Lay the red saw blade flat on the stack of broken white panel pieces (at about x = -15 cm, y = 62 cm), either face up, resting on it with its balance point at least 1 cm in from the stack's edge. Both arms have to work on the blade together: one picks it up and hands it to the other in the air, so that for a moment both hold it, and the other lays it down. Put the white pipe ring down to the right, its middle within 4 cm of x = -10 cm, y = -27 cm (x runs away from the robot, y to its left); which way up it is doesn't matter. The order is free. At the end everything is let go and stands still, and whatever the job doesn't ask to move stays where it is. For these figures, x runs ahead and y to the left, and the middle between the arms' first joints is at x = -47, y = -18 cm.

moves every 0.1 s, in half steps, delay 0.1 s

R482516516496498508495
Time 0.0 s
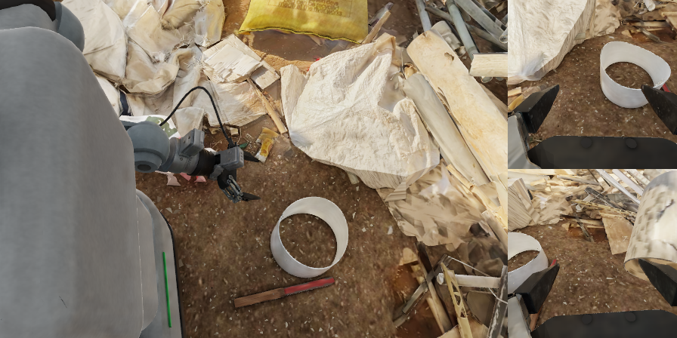C562 R534696245578556528534499406102e396623191 L506702348580560504504501400101e362623340

R464534530494496518495
R455538543494496522489
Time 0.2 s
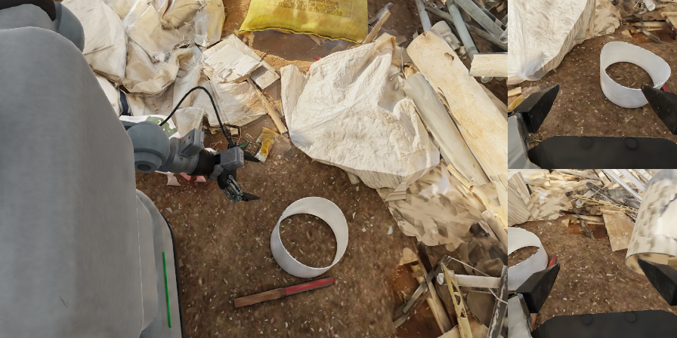C562 R531699246575560527535498406100e396624191 L506702348580560504504501400101e362623340

R457536543492496522492e520514490
R459534544494496520494e524516486
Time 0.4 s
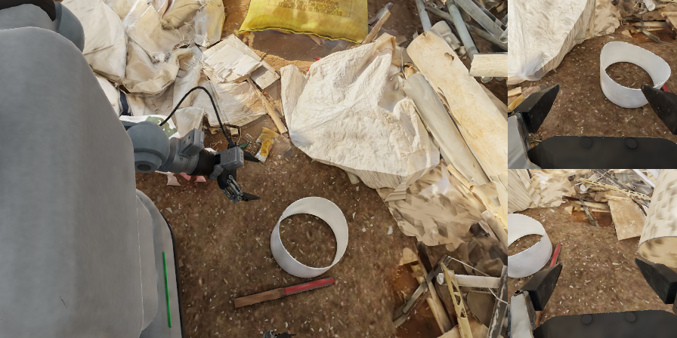C562 R526703250570567526536498407094e397625191 L506702348580560504504501400101e362623340

R459534544492494520491
R455538545492494522492
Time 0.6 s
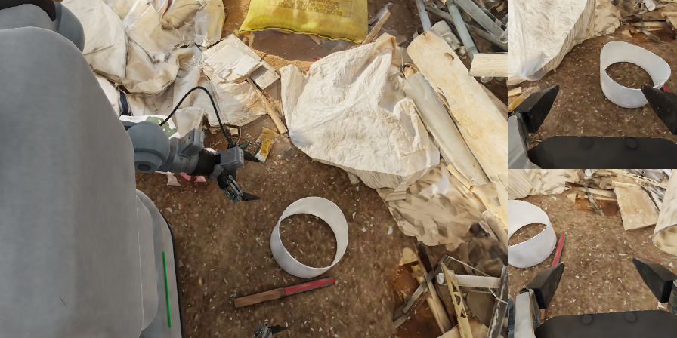C562 R521708255562574524538498408088e399627191 L506702348580560504504501400101e362623340

R459536546494496520494
R459538544492496520491e534530498
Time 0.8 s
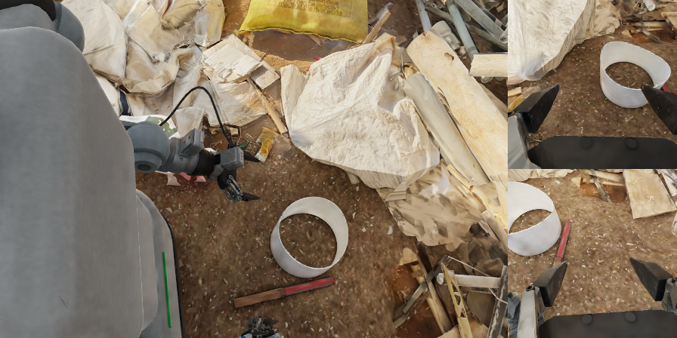C562 R516712259556579523540498408083e401630192 L506702348580560504504501400101e362623340

R455542541492496522492e619534415
R457540543492494522494
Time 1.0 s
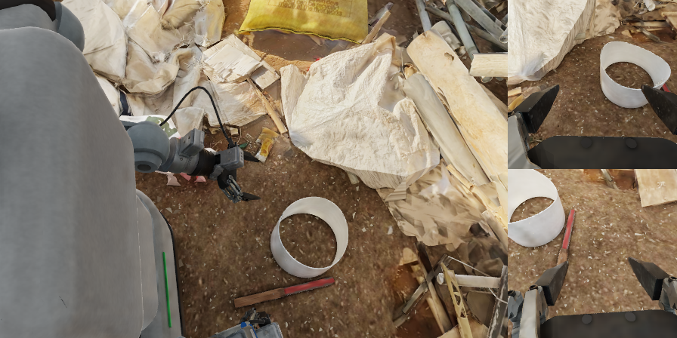C562 R513715262551583522540500408079e406632190 L506702348580560504504501400101e362623340

R458542537488490520491e665534422
R453540545488490520492e640536470
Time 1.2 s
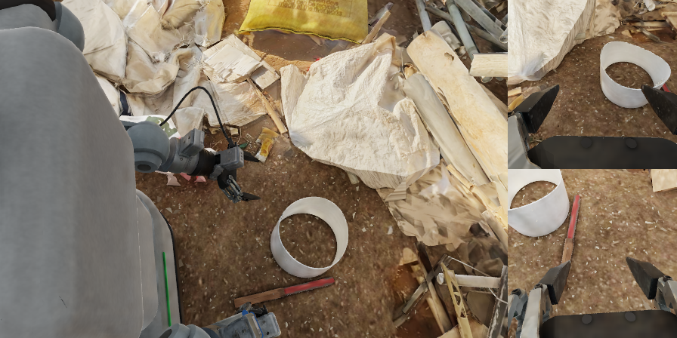C562 R508719265544588520541500409074e422635180 L506702348580560504504501400101e362623340

R457540541488492520495
R459540544490492520491
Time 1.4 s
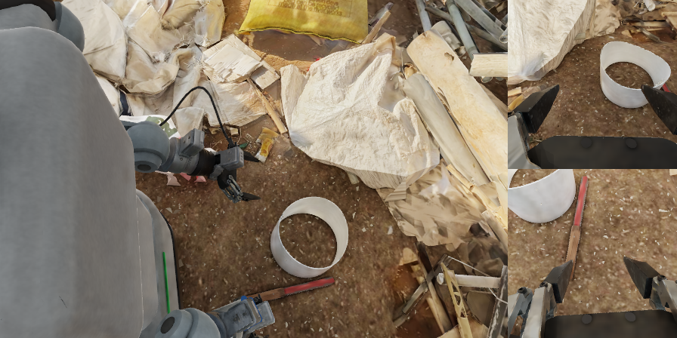C562 R503723269536592517543499410069e435639177 L506702348580560504504501400101e362623340

R459542542490494520492e588536527
R464542538490494518495
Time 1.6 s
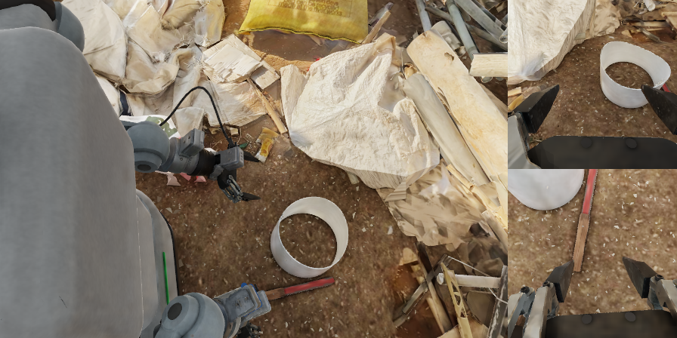C562 R498727273529595514545500411064e443642180 L506702348580560504504501400101e362623340

R474546534492496514495
R478550526494496512500e544522533
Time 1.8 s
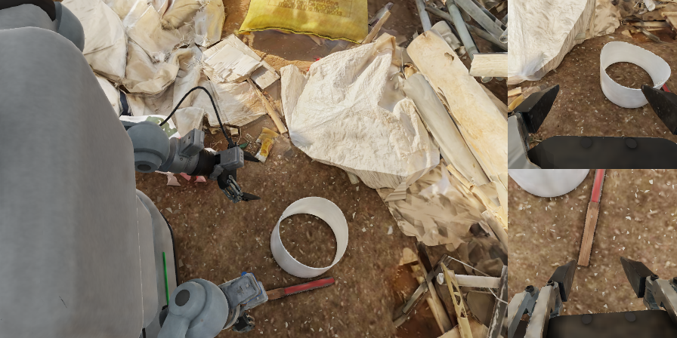C562 R495731277523597512546500411061e449646183 L506702348580560504504501400101e362623340

R484546518494498510500e548516525
R492534510494498506500
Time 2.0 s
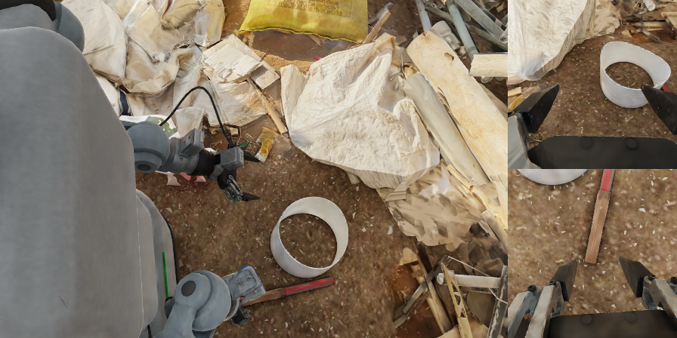C562 R492737280518598509547500412058e454648187 L506702348580560504504501400101e362623340

R496528510
R498528504e542500505
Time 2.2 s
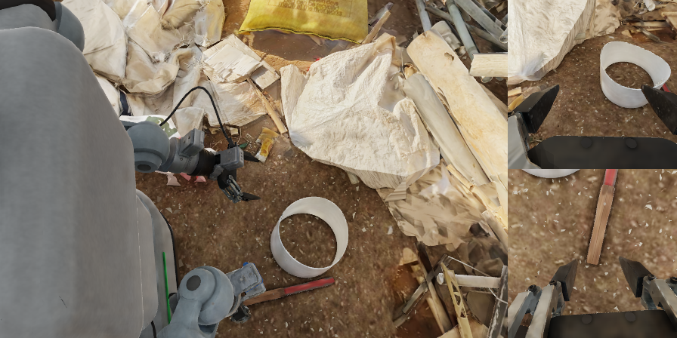C562 R492740281516598508548500412058e457649188 L506702348580560504504501400101e362623340

R502524502e552496499
R506518498
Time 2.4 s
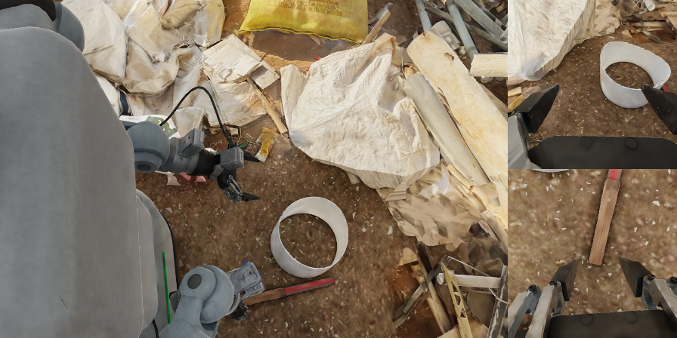C562 R491742281516598509547500412058e459649189 L506702348580560504504501400101e362623340

R502516502
R498516502500500502500e540496502
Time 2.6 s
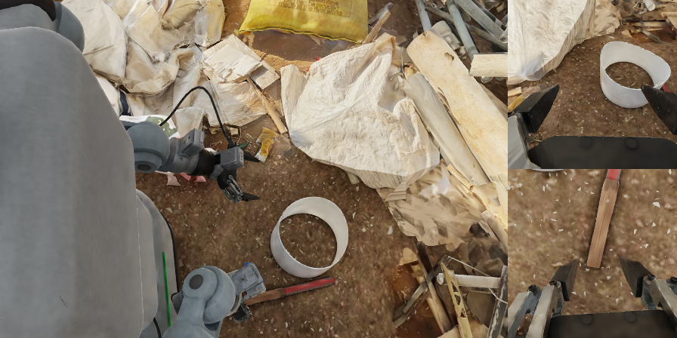C562 R492743281516598508548499412058e463648188 L506702348580560504504501400101e362623340

R500516504e552494503
R506514500
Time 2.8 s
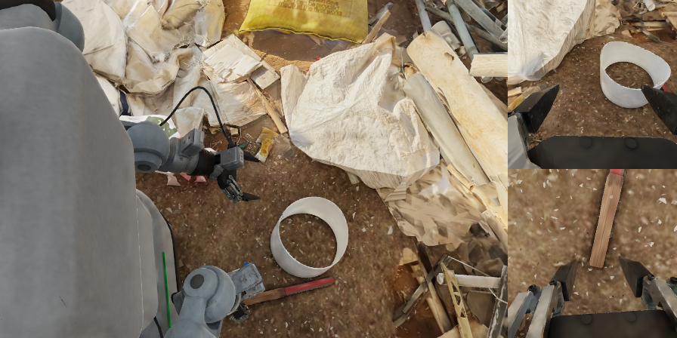C562 R491745282515598509547500412058e466648189 L506702348580560504504501400101e362623340

R502510500
R500504500e514498502
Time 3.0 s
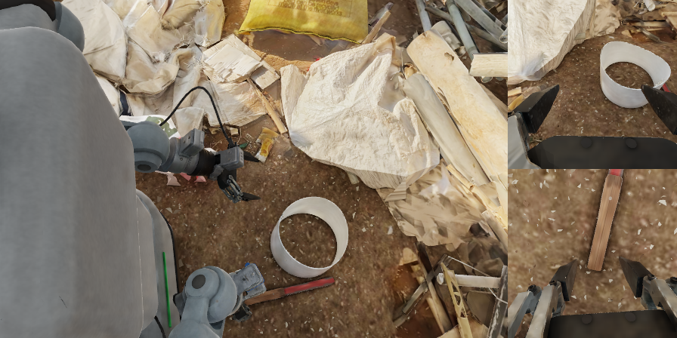C562 R492746282516598508548500412058e469648189 L506702348580560504504501400101e362623340

Re514498502
hold
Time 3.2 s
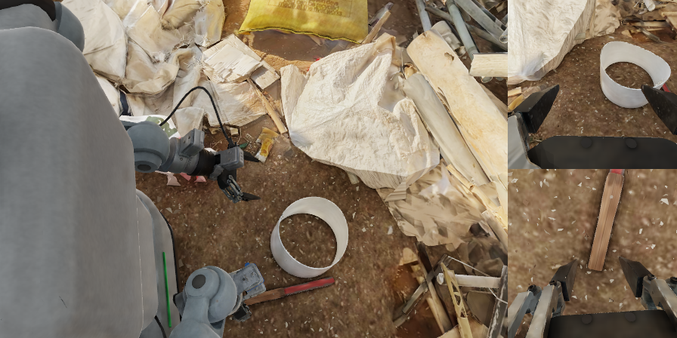C562 R492746282516598508548500412058e470648189 L506702348580560504504501400101e362623340

hold
hold
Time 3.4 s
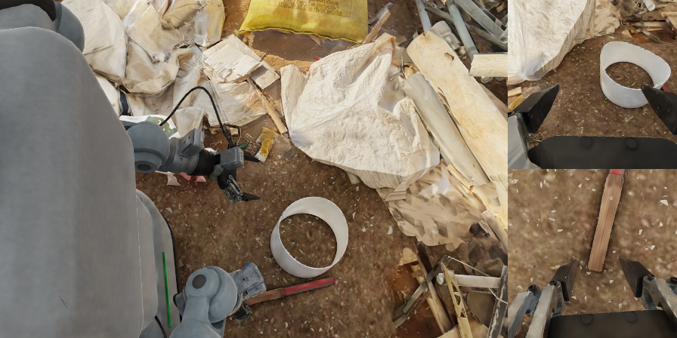C562 R492746282516598508548500412058e470648189 L506702348580560504504501400101e362623340

R500510500
R500516500498498500500
R500518502e532496508
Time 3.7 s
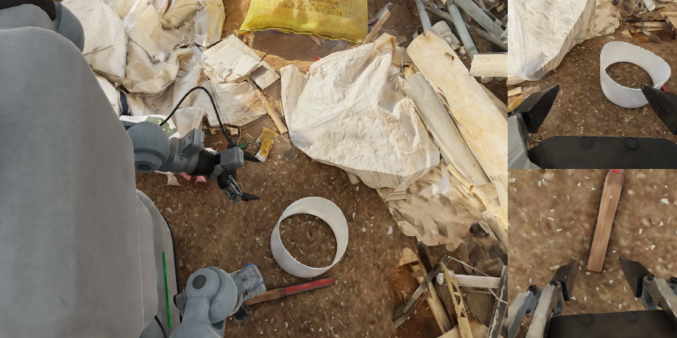C562 R492747282516598508548500412058e471648189 L506702348580560504504501400101e362623340

R500510504e540494504
R504510500
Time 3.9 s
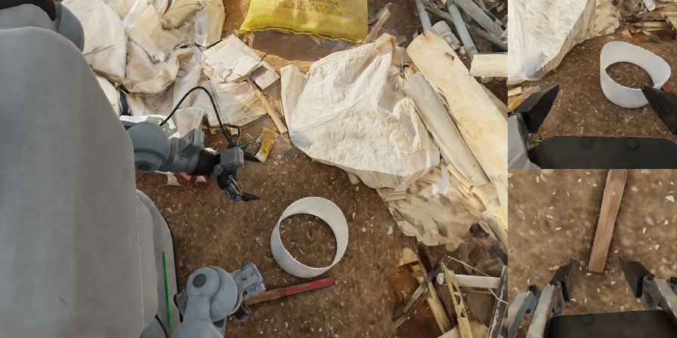C562 R492749282515598508548499412058e474647190 L506702348580560504504501400101e362623340

R500514500
R500516500
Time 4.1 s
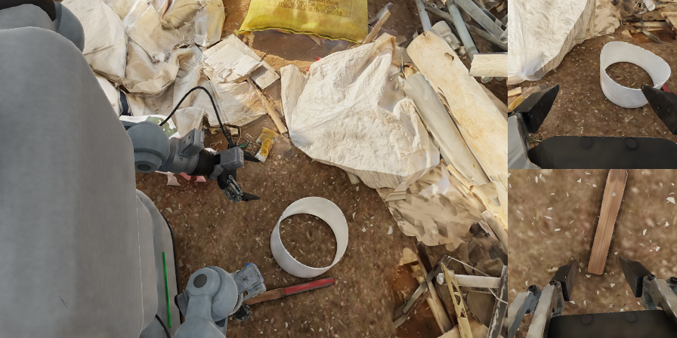C562 R492750282515599507548499412058e475647190 L506702348580560504504501400101e362623340

R500514504e526496506
R502508502500498500460e526494504
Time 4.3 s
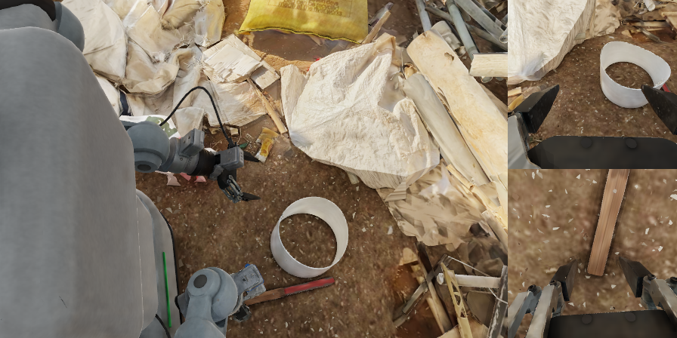C562 R492752282515599508548499412058e477647191 L506702348580560504504501400101e362623340

R504502500500498500460
R500500500500500500460
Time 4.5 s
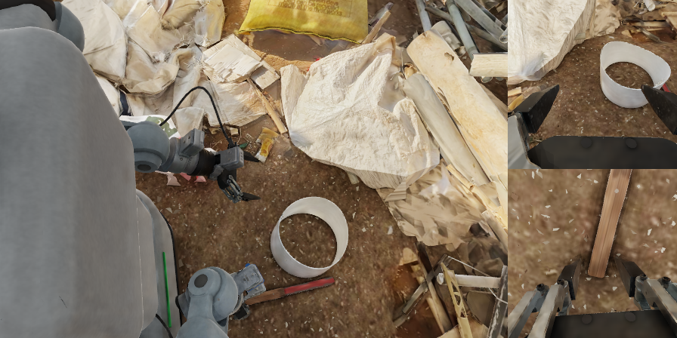C562 R492752282515599508549499413028e478647191 L506702348580560504504501400101e362623340

R500500500500500500472
R500500500500500500475
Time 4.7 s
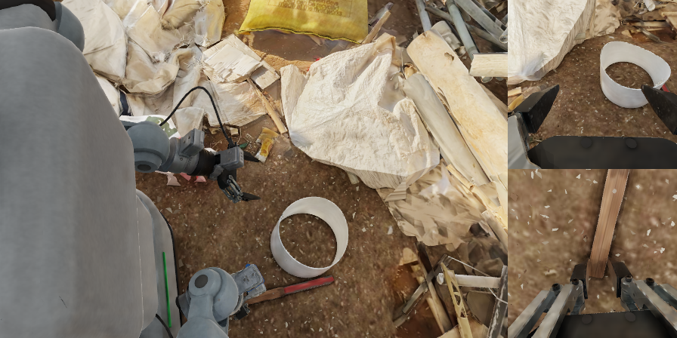C562 R492752282515599508549499413026e478647191 L506702348580560504504501400101e362623340

R498500500500500500475
R498500500500500500475
